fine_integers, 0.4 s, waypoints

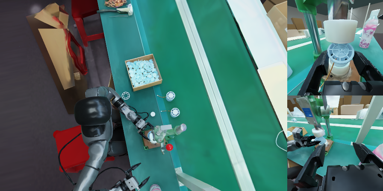R 169 -270 181, 88 41 -25, 41 -91 -6, 72. L 257 -104 94, 58 -81 6, -81 -58 -2, 54. Camera 188 -177 1196, 6 28 -96, 98 -20 0
16946,-27048,18056,-22269,-4272,-17094,7192,25701,-10357,9396,15917,-8373,17033,5359

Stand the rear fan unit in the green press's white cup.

16871,-27028,18001,-22317,-4254,-17126,7160,26109,-10811,9705,18083,-9555,15600,3976
